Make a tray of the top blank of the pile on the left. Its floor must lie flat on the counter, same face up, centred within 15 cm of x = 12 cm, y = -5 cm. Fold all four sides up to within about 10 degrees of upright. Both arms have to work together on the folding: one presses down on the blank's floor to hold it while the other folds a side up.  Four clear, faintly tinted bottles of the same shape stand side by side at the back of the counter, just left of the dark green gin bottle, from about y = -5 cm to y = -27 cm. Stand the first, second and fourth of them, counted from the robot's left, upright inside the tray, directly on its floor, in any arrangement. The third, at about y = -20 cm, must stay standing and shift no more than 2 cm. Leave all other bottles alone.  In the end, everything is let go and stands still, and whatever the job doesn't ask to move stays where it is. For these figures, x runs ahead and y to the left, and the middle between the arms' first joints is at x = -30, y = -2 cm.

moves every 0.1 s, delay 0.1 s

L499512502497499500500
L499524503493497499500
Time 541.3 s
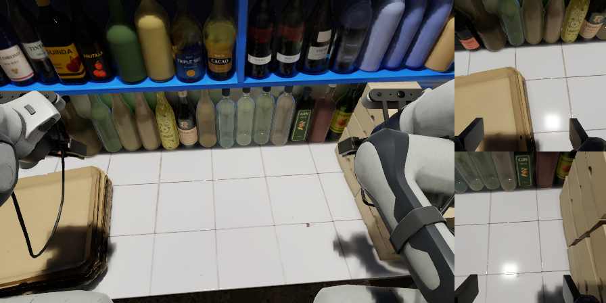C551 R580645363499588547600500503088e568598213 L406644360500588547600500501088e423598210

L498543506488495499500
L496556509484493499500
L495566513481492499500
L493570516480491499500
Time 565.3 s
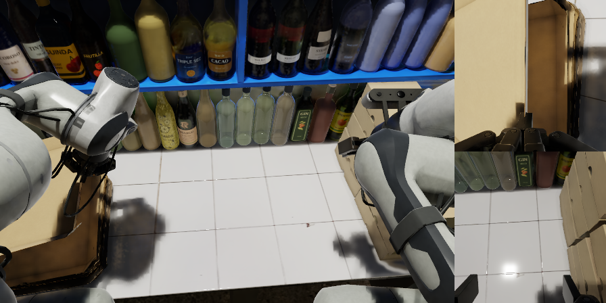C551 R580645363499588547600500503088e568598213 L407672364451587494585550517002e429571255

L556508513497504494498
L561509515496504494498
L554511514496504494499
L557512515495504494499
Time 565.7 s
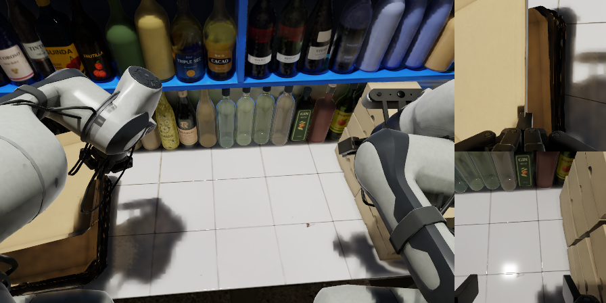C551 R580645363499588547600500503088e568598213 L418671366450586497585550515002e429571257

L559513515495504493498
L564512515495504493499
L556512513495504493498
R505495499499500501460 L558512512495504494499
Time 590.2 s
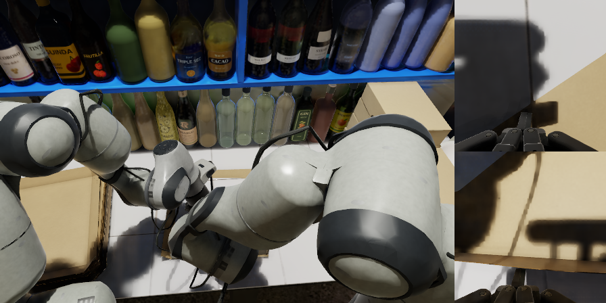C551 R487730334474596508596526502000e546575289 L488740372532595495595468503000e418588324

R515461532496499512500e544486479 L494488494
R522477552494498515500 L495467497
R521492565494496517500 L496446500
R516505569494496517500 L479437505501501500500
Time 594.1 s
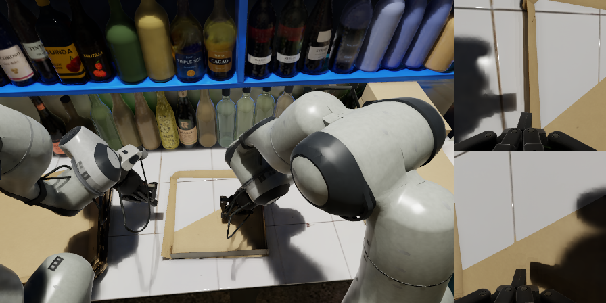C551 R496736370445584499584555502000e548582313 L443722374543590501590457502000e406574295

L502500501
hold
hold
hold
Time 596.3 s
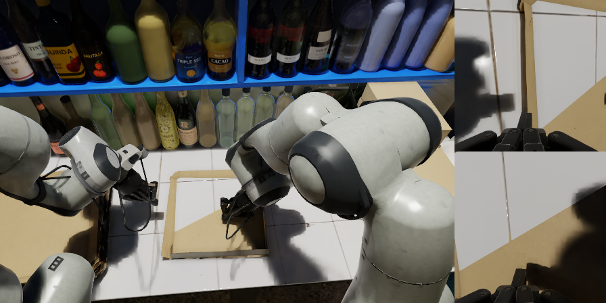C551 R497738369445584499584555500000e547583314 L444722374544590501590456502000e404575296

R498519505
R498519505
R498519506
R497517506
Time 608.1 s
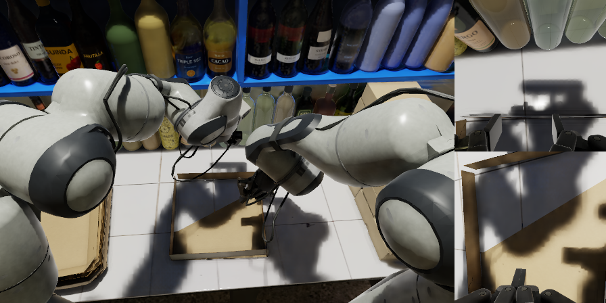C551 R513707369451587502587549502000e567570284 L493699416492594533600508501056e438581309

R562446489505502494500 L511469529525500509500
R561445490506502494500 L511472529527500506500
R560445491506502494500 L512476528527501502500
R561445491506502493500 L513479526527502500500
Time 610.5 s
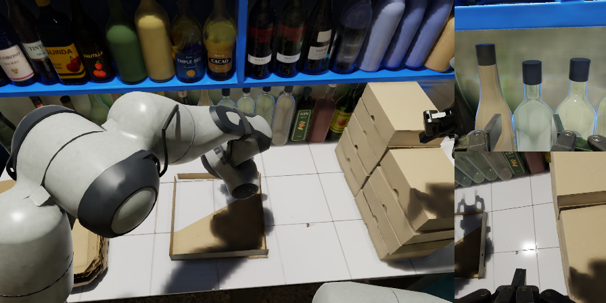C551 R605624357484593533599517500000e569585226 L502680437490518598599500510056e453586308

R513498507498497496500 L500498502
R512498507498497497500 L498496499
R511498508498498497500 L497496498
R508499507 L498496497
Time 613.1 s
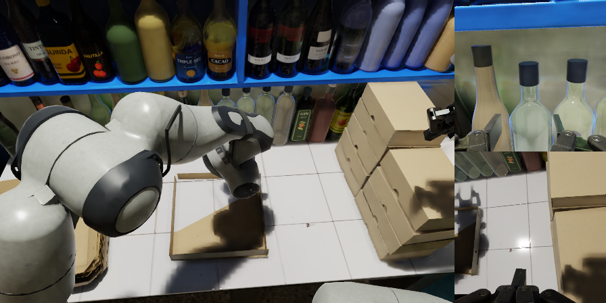C551 R608624358486594530599514502000e570583230 L502680438489517598599501511056e453586309

L498499540
L500501550
L503505552
L505511551
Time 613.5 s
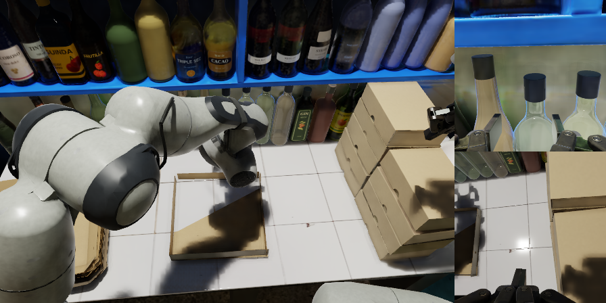C551 R608624358486594531599513502000e570583230 L498676447489518598599500512056e452588312

L509514538
L510514534
L510513531
L510511528
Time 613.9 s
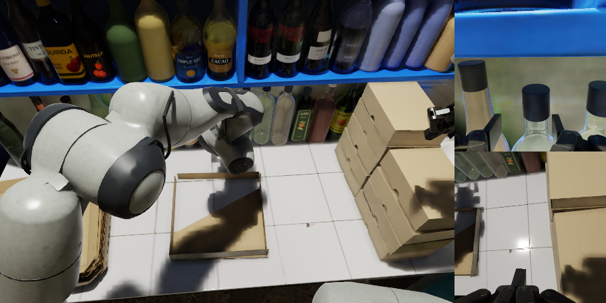C551 R608624358486594531599514502000e570583230 L498677455488518598599500512056e452591317

L508510523500502500493
L508510517500502500493
L508510513501502500493
L508510511
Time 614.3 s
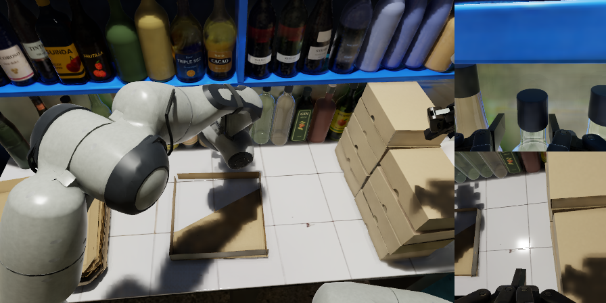C551 R608624358486594531599514502000e570583230 L498677458489518598599500512049e452593318

L508510510
L508510510
L507510509
L505507507
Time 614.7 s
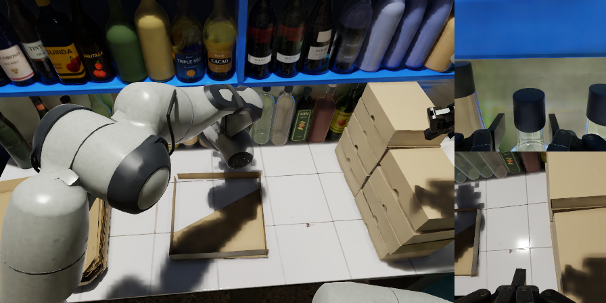C551 R608624358486594531599514502000e570583230 L499678460490518598599501510049e453594320

L504504504
L503500500
L502497498500500499460
L501496497500500499460
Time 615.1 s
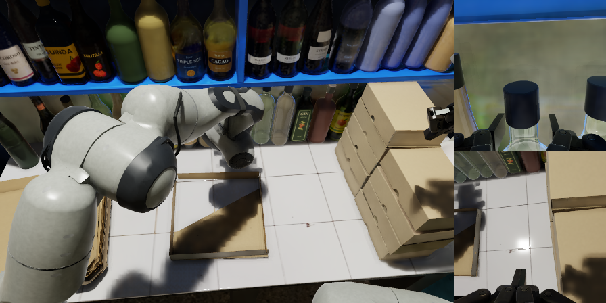C551 R608624358486594531599514502000e570583230 L500680461490517598599501510048e455596321

L499497497500500500460
L497498497500499500469
L498498496499499500473
L499498496499500500474
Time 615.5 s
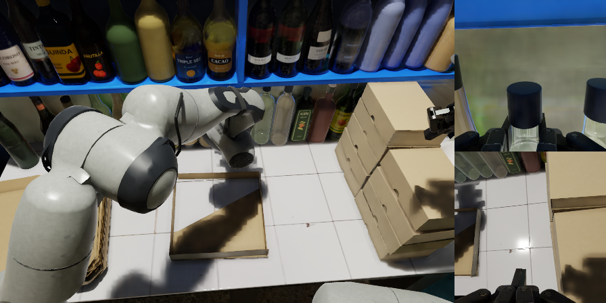C551 R608624358486594531599514502000e570583230 L500680462490517598600500510027e455596321

L499498496499500500474
L499498496
L498498496
L499498496
L499498496
L499492497
L499487498
L499481499
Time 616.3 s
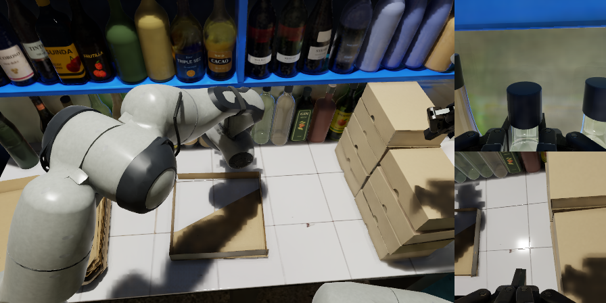C551 R608624359486594531599514502000e570583230 L500680461491518598600500509027e454596320

L498476500
L497476502
L497476504503498501490
L497476505503498502490
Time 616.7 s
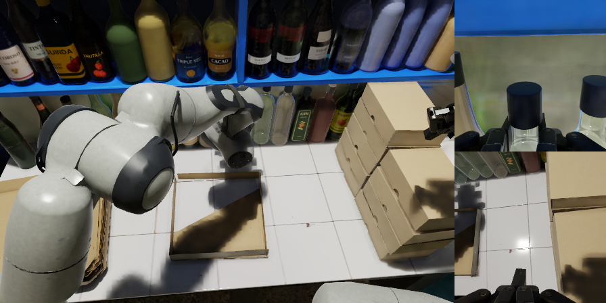C551 R608624359486594531599514502000e570583230 L501680459492521597600499509027e454595320

L497476506504498502490
L497476506504498502490
L497476506504498502490
L497476506504498502490
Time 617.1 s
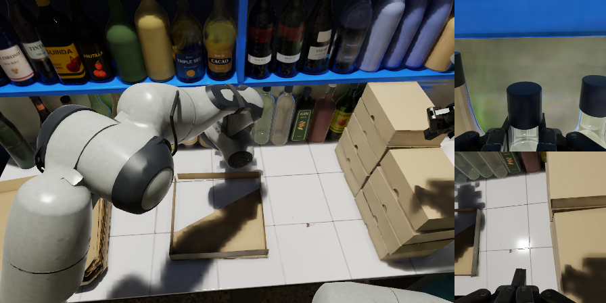C551 R608624359486594531599514502000e570583230 L501679459492521597600500509027e454594319

L497479506504498501490
L498485505503498501490
L499494503
L500501502
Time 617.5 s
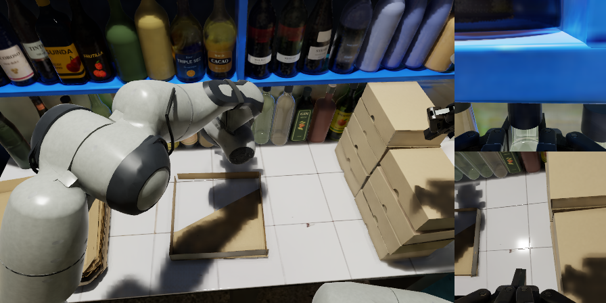C551 R608624359486594531599514502000e570583230 L500673460489517598599501511027e453593318

L501505502
L500506502
L500505502
L500505502
L500505502
L501504502
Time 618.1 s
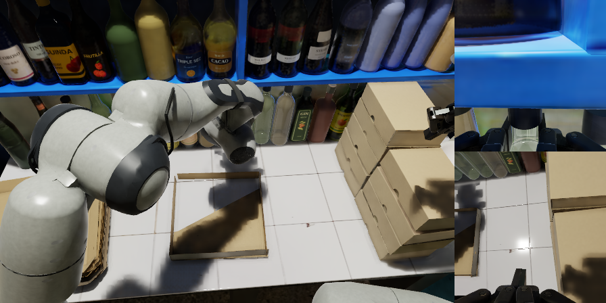C551 R608624359487594531599514502000e570583230 L500673460489518598599501511027e453593318

L501502502
L502500502
L502498493
L501497485
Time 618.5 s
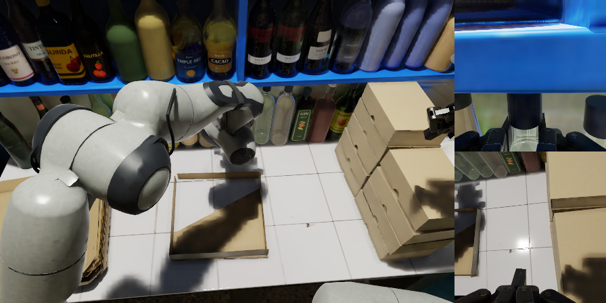C551 R608624359487594531599514502000e570583230 L500674460489518598599501511027e453593319

L500497470
L498497456
L496496456
L494492449
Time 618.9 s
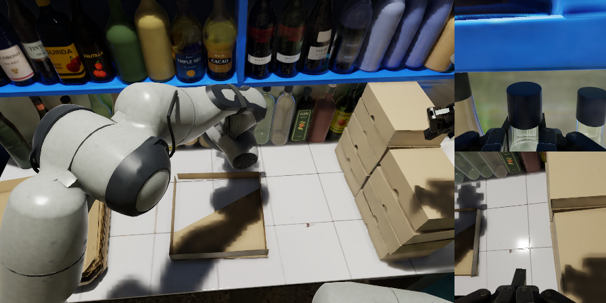C551 R608624359487594531599514502000e570583230 L501676455489517598599503511027e453592317

L492489444
L490488447500500497490
L485484445500500497490
L479480444500500497490
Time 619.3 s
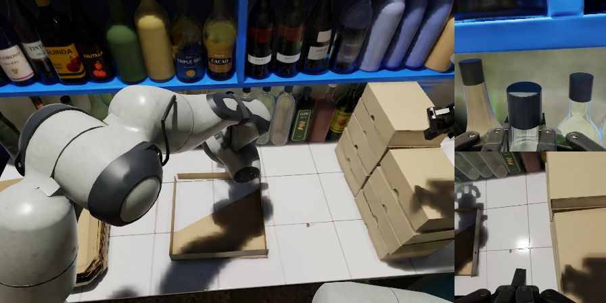C551 R608624359487594531599514502000e570583230 L502676443489518598599503510027e451587311

L480481455501500497490
L473474462501500497490
L468469467501500497490
L463464470501500497490
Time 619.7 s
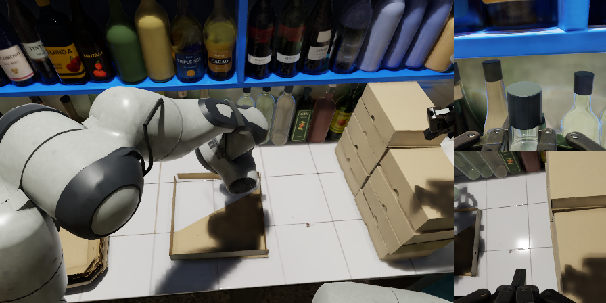C551 R608624359487594531599514502000e570583230 L498673435489518598599503511027e447582305

L459460471501500497490
L458462466
L460466460
L466476451500501499490
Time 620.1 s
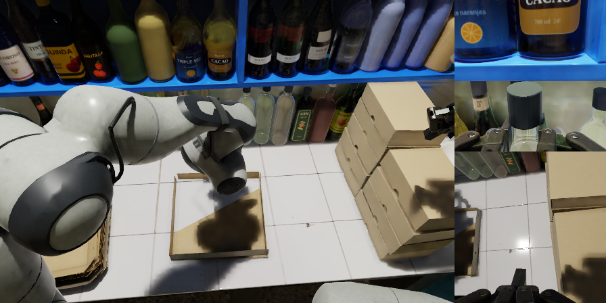C551 R608624359487594531599514502000e570583230 L489664430487517598599501513027e440576297

L471484444499501499490
L477489447
L480490444500500500490
L480489443501499500490
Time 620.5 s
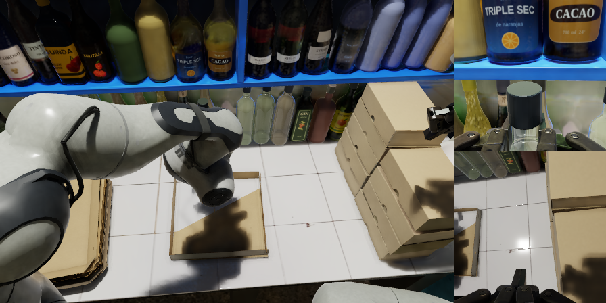C551 R608624359487594531599514502000e570583230 L482661419487518597599500514027e432572288

L483488448
L482491446501499500490
L481493445502498500490
L483492454
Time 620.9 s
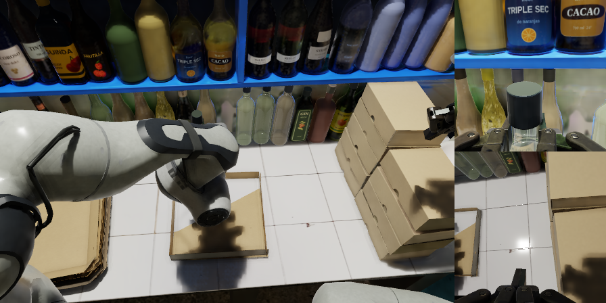C551 R608624359487594531599514502000e570583230 L477663405484519597599501517027e427570280

L486501461
L488509468
L491518477
L493525483502500497490
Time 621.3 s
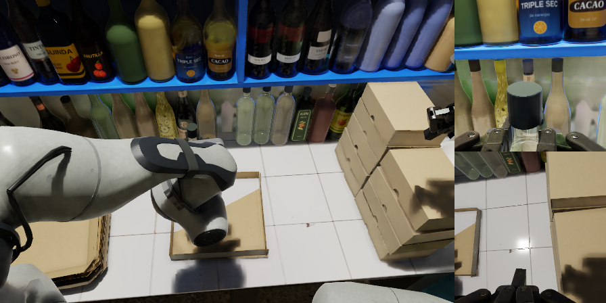C551 R608624359487594531599514502000e570583230 L475666398482519597598503517027e425570277

L497525489502500497490
L501525494502501497490
L504522497502501498490
L506519498503502498490
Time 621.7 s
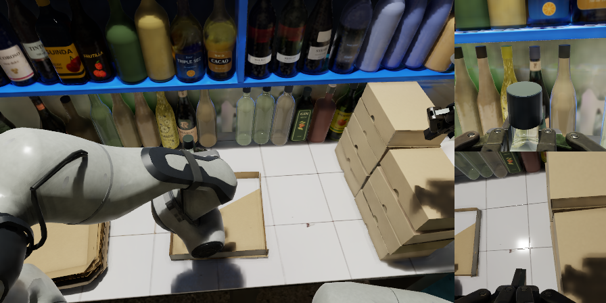C551 R608624359487594531599514502000e570583230 L472674395481520596598503519027e428570279

L507515499503503498490
L508512500503503497490
L509506501503503497490
L507502499503503497490
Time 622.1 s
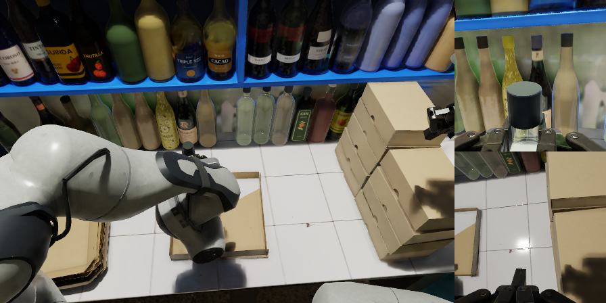C551 R608624359487594531599514502000e570583230 L471679394480519596598503520027e432571283

L504503495502504497490
L504503495502504497490
L502503493502504497490
L500503490502504497490
L500503490502504497490
L499503488502504497490
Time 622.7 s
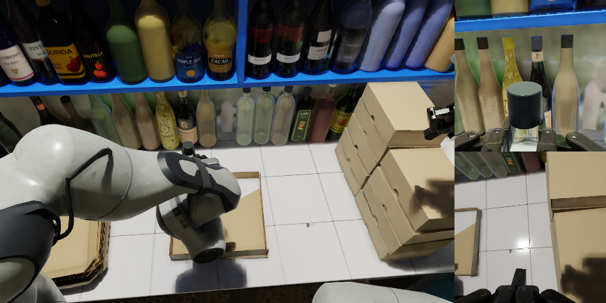C551 R608624359487594531599514502000e570583230 L471679394479518596598503520027e432571283

L497503486502504497490
L497503487501504497490
L498503488501504498490
L498503488501504498490
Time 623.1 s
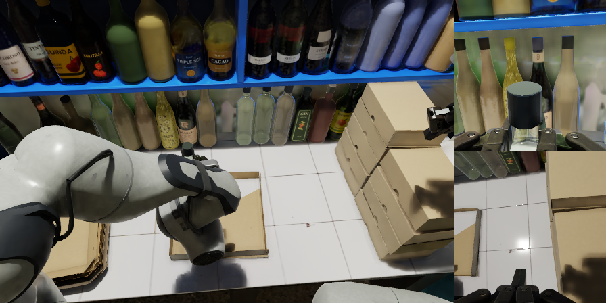C551 R608624359487594531599514502000e570583230 L471679394480518596598502520027e432571283

L498503489501504498490
L498503489501504498490
L498503489500504498490
L498503489500503498490
L498503491499502498490
